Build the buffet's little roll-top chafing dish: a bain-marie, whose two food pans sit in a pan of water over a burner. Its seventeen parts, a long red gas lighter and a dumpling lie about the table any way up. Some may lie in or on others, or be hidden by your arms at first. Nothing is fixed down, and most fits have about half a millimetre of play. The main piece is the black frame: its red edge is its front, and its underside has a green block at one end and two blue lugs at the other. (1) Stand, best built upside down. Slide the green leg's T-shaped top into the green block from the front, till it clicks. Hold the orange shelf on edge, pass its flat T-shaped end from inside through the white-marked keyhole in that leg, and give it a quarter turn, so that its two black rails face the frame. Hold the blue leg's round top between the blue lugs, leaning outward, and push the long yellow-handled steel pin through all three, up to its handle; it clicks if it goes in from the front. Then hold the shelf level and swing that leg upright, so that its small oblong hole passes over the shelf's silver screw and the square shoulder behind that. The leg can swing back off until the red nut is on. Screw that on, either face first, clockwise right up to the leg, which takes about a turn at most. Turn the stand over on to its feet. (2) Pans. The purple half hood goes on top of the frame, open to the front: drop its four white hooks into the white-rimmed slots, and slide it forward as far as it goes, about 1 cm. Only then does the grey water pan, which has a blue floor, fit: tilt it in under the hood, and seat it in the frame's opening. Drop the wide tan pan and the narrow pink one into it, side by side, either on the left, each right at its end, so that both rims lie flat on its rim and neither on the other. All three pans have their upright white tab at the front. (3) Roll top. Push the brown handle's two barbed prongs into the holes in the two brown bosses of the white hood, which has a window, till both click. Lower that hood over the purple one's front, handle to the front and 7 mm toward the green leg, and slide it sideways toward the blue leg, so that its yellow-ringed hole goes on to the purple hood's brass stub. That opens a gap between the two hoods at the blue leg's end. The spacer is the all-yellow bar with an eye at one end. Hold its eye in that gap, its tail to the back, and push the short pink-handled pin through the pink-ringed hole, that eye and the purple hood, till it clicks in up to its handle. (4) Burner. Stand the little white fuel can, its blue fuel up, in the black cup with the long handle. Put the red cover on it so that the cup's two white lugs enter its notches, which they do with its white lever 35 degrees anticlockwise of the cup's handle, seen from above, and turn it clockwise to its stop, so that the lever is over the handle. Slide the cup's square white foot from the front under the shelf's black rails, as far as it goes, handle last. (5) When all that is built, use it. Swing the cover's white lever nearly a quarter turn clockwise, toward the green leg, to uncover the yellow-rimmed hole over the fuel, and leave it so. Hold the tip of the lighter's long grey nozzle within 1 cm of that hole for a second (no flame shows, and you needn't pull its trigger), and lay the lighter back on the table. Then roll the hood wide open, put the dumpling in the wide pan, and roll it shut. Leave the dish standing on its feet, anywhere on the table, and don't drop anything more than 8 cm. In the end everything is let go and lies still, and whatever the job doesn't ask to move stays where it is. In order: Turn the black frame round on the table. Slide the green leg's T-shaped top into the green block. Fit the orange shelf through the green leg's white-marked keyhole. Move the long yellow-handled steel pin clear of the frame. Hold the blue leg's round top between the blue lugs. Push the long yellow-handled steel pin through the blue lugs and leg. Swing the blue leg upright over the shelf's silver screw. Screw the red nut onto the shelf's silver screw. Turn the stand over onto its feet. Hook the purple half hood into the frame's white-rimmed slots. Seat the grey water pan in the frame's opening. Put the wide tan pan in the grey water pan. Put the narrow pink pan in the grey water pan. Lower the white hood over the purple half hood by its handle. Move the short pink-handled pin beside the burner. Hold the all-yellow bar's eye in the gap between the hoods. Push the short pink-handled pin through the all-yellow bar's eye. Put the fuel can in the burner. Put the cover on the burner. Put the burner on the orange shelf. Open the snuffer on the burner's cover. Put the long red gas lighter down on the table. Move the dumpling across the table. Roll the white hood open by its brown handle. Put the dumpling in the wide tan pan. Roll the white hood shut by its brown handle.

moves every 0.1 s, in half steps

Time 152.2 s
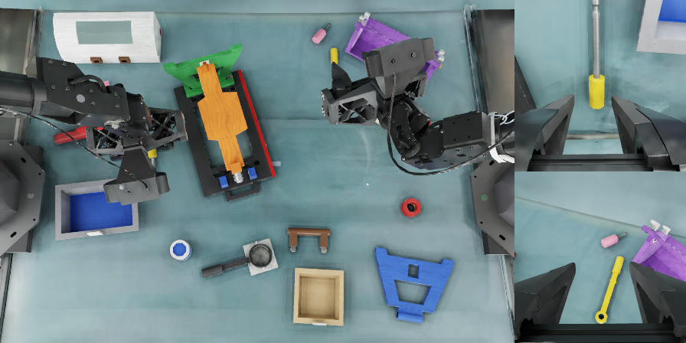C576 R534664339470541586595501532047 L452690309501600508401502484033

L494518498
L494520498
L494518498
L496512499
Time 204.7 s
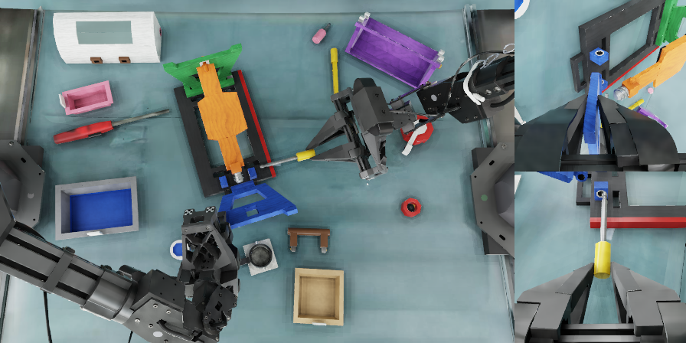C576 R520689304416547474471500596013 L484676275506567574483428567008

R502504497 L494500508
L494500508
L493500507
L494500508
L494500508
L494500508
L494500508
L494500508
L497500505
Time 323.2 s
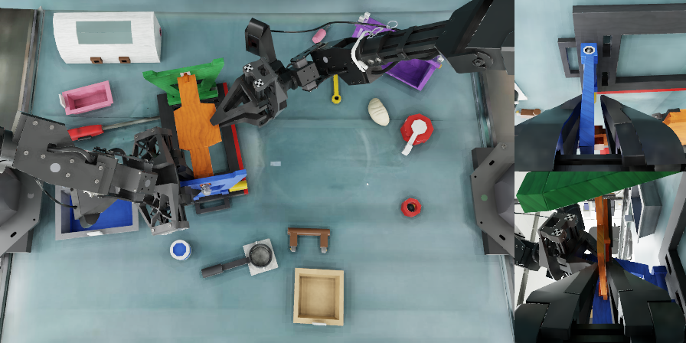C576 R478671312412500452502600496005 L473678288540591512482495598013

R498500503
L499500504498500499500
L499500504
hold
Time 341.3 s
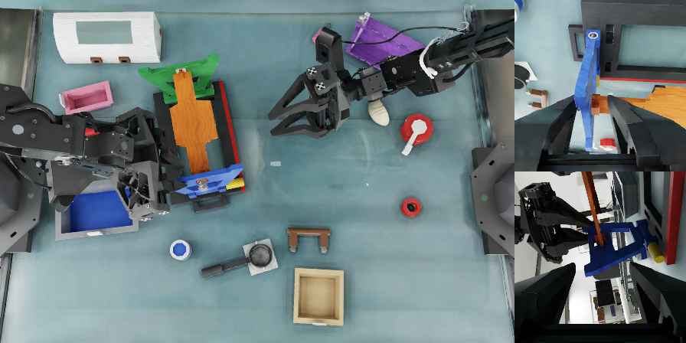C576 R502671312406509468514598486047 L468669290542591502482506598025

R502500504
R502500504
R502500504
R502500504
R502498504
R502498504
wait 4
R523500492500510490500
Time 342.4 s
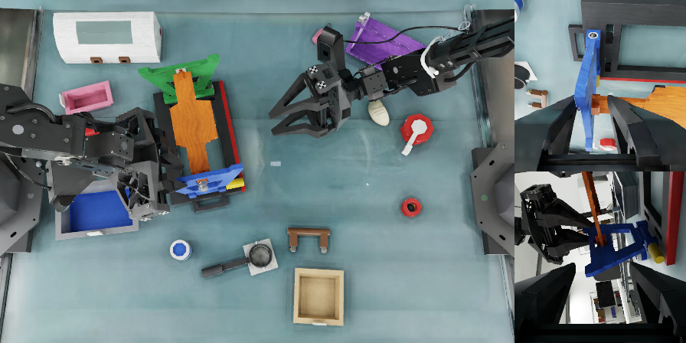C576 R502671312406509468514598485047 L468669290542591502482506598025

R545502485500518478500
R547502482503524471500
R541506480504528466500
R536508474505528465500
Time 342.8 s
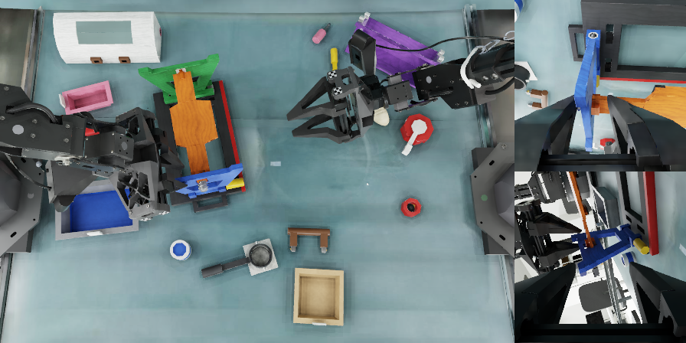C576 R511671311405526485528595485047 L468669290542591502482506598025

R537510472505526465500
R539512471502528465500
R543512474501528464500
R545514470498528464500
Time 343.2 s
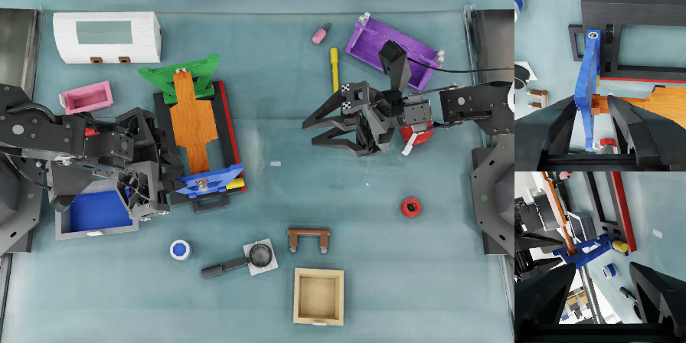C576 R518671308411545503543588481047 L468669290542591502482506598025

R547514472496528463500
R549516471492528463500
R548516470489528463500
R546518469486526464500
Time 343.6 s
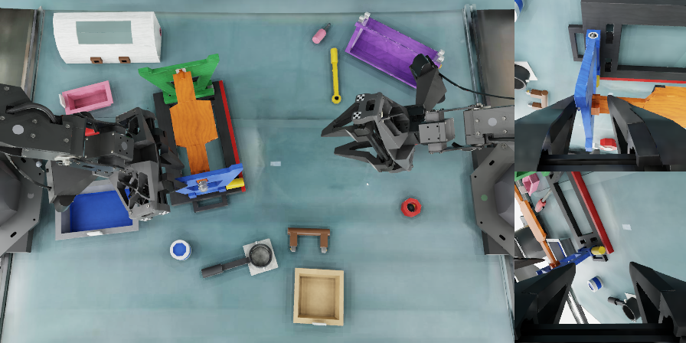C576 R527672305423562517555577469047 L468669290542591502482506598025

R546520469482526463500
R542516471480524462500
R536512474481524465500
R529508472480522466500
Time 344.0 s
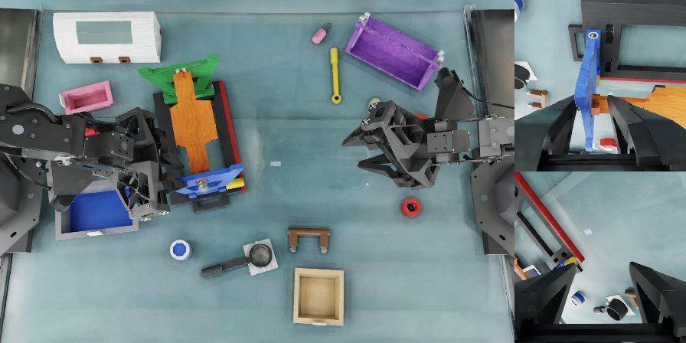C576 R536675301441578520563560451047 L468669290542591502482506598025

R527508472480522466500
R524508476479522463500
R523506477479522463500
R522506476478520465500
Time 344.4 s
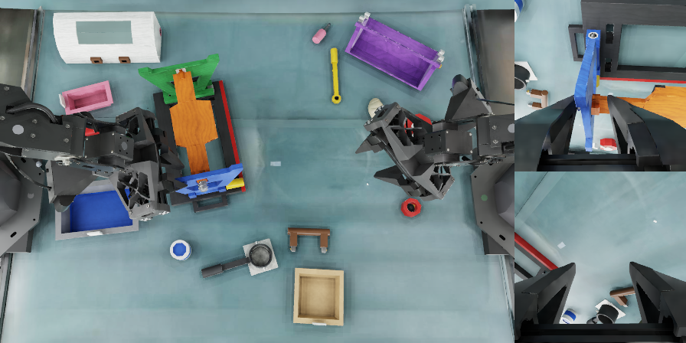C576 R543675297461590517565540435047 L468669290542591502482506598025

R522510476478520465500
R524512476478520462500
R526512477479520461500
R539516469486508468500
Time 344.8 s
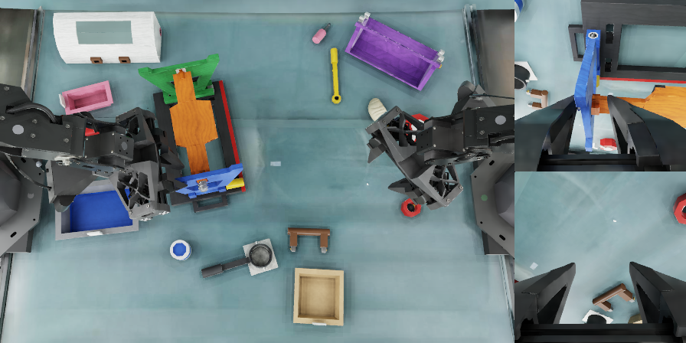C576 R549677293481598508562519424047 L468669290542591502482506598025

R550518464490498476500
R554522462494494481500
R543522469496494485500
R537526475499492484500
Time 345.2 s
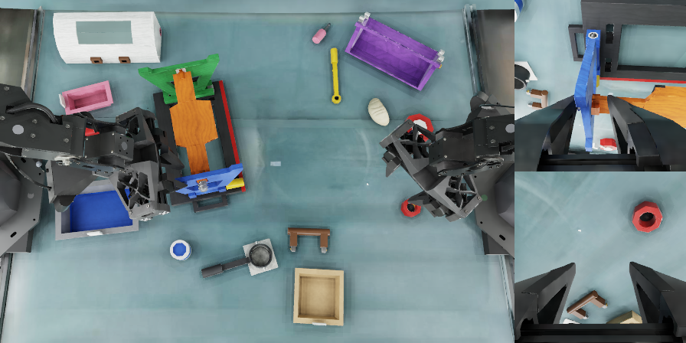C576 R556679288488599504565511425047 L468669290542591502482506598025

R534528480500494483500
R534528480500494483500
R531526483500494483500
R525522486499494484500
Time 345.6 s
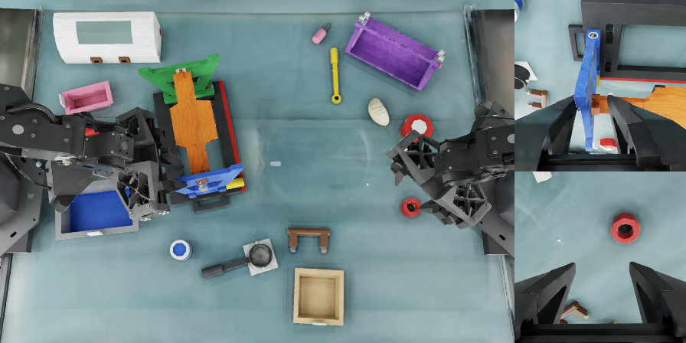C576 R561681285493600503568507427047 L468669290542591502482506598025

R522520489500496486500
R522522489500496486500
R521520488500496486500
R520520489500496486500
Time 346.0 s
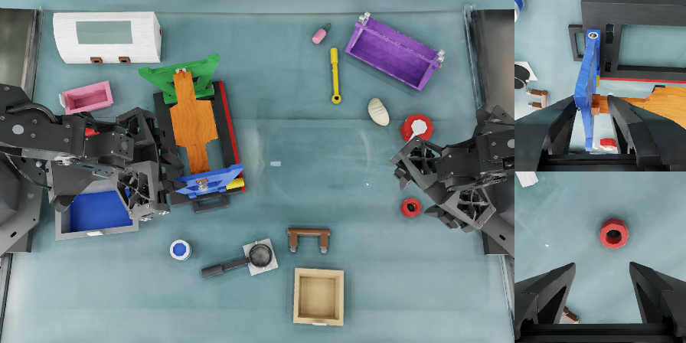C576 R563683284496600502569504428047 L468669290542591502482506598025

R519520491499496487500
R515516493501498488500
R511514495501498491500
R510512497501498491500
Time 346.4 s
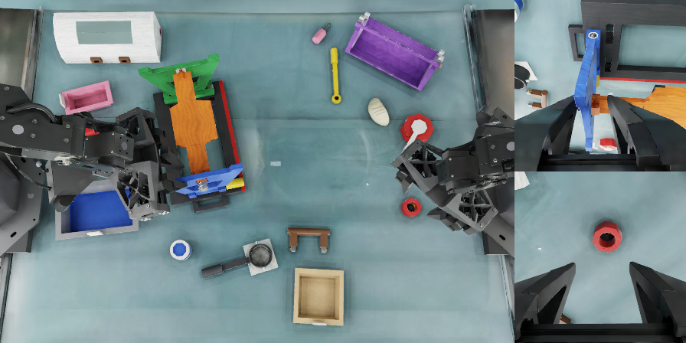C576 R564684283497600502570503429047 L468669290542591502482506598025

R510512497501498491500
R507512497501498491500
R507512497501498491500
R507512497501498491500
R507510497501498491500
R507510497501498491500
R507510497501498491500
R507510497501498491500
R507510497501498491500
R502506497
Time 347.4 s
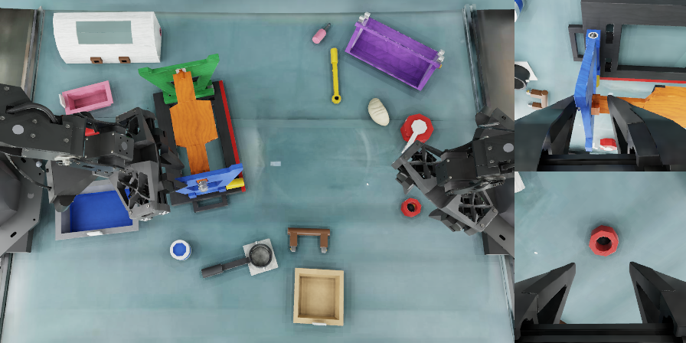C576 R565684283500600502570501429047 L468669290542591502482506598025

R501506498
R501504498
R501504498
R500504500
R501504498
R501504498
R500504500
R501504498
R500504500
R500504500
R500504500
R501504498
R500504500
hold
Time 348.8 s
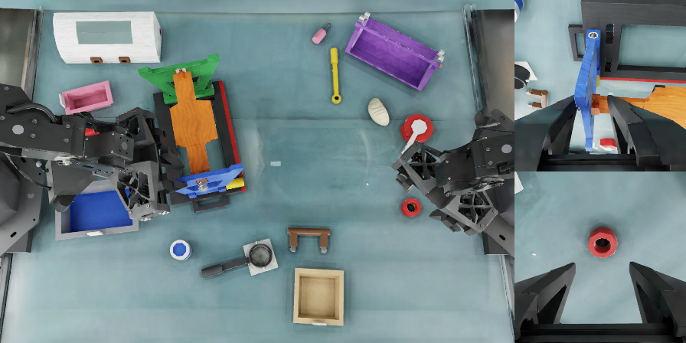C576 R566685283501600502571501429047 L468669290542591502482506598025

hold
hold
R498520499501514498500
R498536496500526500500
R500532497500520500500
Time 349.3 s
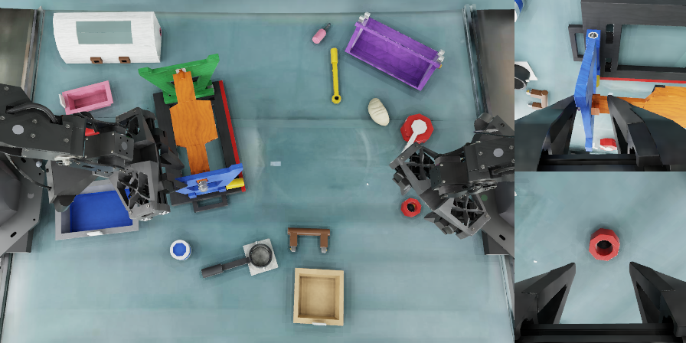C576 R565687283501600502565501424047 L468669290542591502482506598025

R504532498498514499500
R506530499500514497500
R506530499500514497500
R507526500500510497500
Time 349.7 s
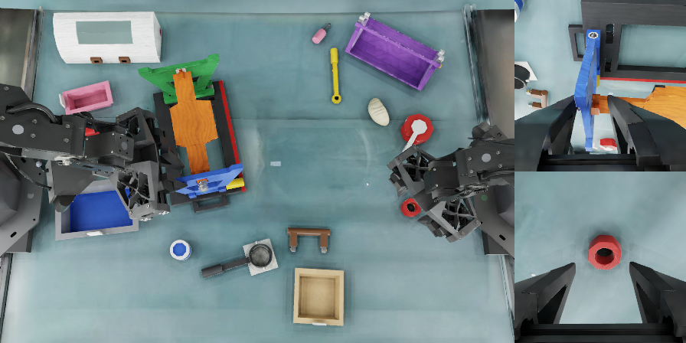C576 R564693282501600502558501418047 L468669290542591502482506598025

R508524499500506497500
R508522499
R508522499
R507522500
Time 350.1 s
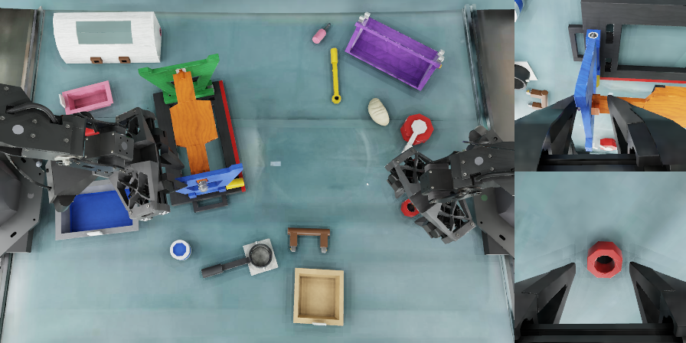C576 R564696282501600502556501417047 L468669290542591502482506598025

R507516500
R508510499
R508506499
R510506500
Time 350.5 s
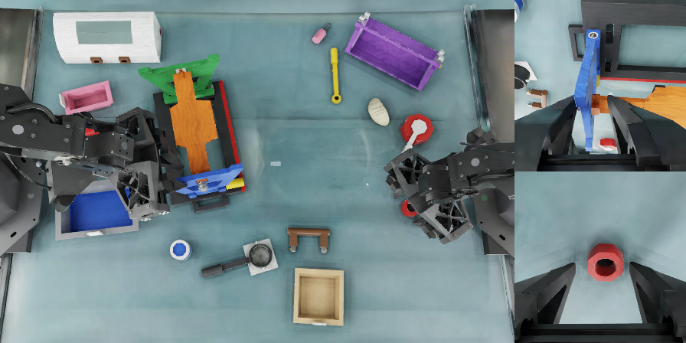C576 R564697282501600502556501417047 L468669290542591502482506598025

R510504500
R508504499
R508504499
R510504500
R508504499
R510504500
R508504499
R508504499
R508504499
R508504499
R513506499
R516508499
R507504500
R497498500
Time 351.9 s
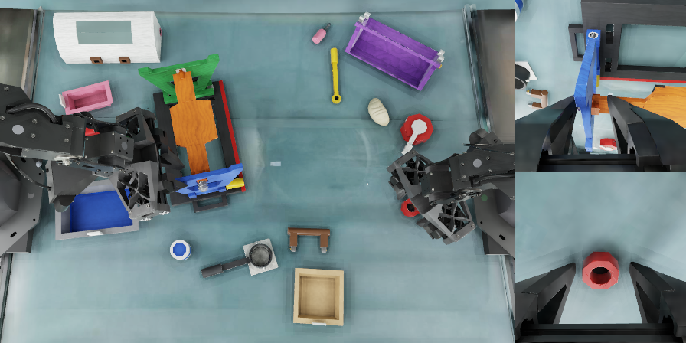C576 R566698282502600502556500417047 L468669290542591502482506598025

R497498500
R496498499
R496498499
R496498499
R496496499
R494496501
R494498501
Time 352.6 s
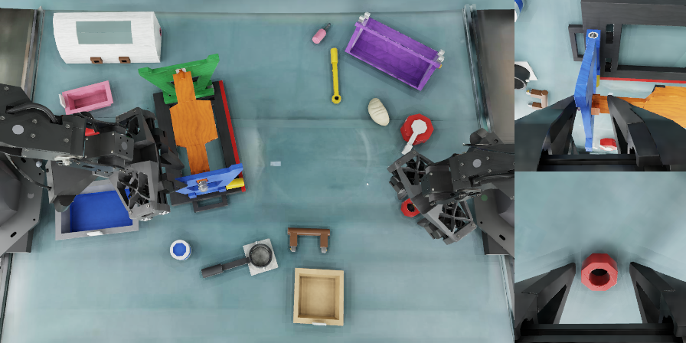C576 R566698282503600502556500417047 L468669290542591502482506598025

R493496500
R493496500
R493498500
R493496500
R493496500
R493496500
R493496500
R490494500500502503500
R487494501501502506500
R496498499500500503500
R500500500
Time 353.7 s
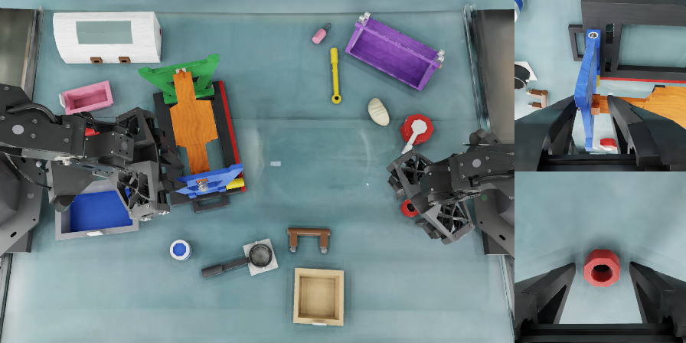C576 R565697282502600502555501417047 L468669290542591502482506598025

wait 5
R504502501
R504502501
hold
R504502501
R504502501
hold
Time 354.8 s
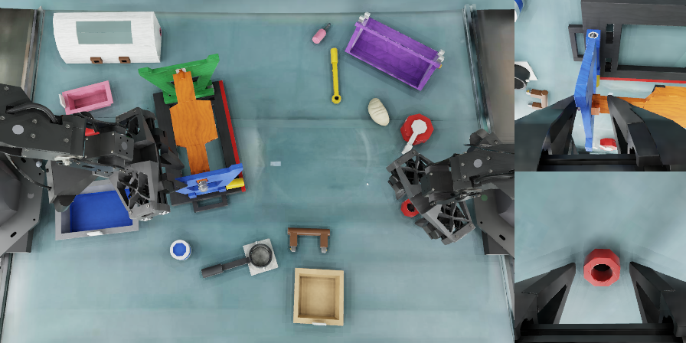C576 R565697282501600502555501417047 L468669290542591502482506598025

hold
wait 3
R500500500498500499460
R500500500501500498460
R500500500501500498467
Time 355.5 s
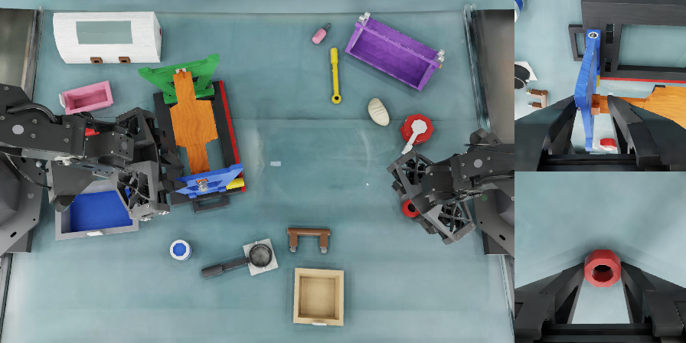C576 R566698282501600502556501417029 L468669290542591502482506598025

R500500500500500500472
R500500500498502499472
R498500499498502499472
hold
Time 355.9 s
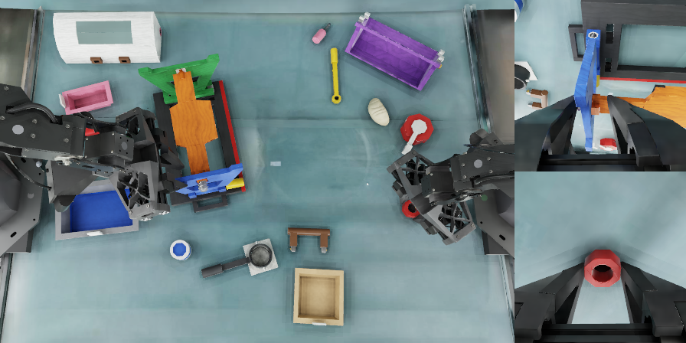C576 R566698282502600502556501417029 L468669290542591502482506598025

hold
hold
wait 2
R497484500 L500496503496484502522
R496468502 L499490504493468507522
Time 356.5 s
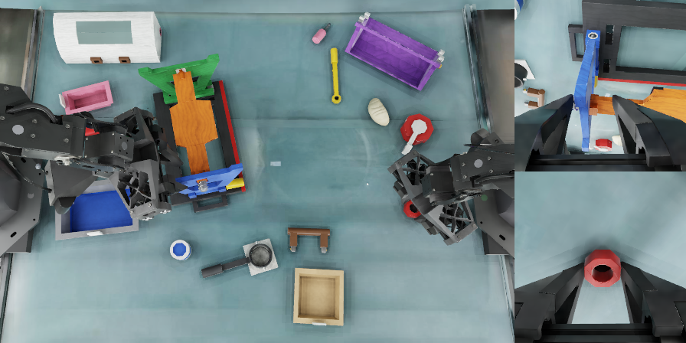C576 R566697282503600501556499417029 L468669290541591503475508597040

R494458501 L504484505491460509513
R492454501 L505484506491460509500
R492468501 L507484507491460509500
R493482503 L509484509491458506500
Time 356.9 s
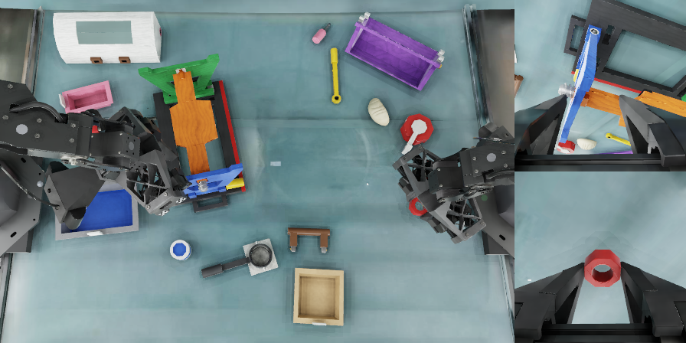C576 R567691282503600501556499417029 L468666291535593506454512588047

R493492503 L509484509491458506500
R490492503 L507486507491458509500
R490494503 L509486509491458509500
R489494502 L509486509490458508500
